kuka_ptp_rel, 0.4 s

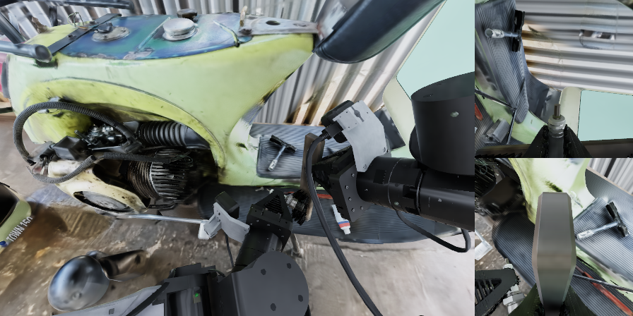R joints 41 64 72 -49 3 2, 250 -107 292, 61 45 -66, 60 -80 1, 11. L joints -75 89 50 22 -52 -105, 234 -56 221, 91 -37 -19, 19 -5 98, 11. Camera 70 16 553, 61 1 -79, 1 -100 0

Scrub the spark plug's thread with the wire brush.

R: PTP_REL {A1 -0.41, A2 1.60, A3 4.07, A4 1.07, A5 -0.46, A6 -0.51}
R: GRIP(0.0)
L: PTP_REL {A1 -0.22, A2 -0.02, A3 0.05, A4 -0.27, A5 -0.13, A6 -0.10}
L: GRIP(0.0)
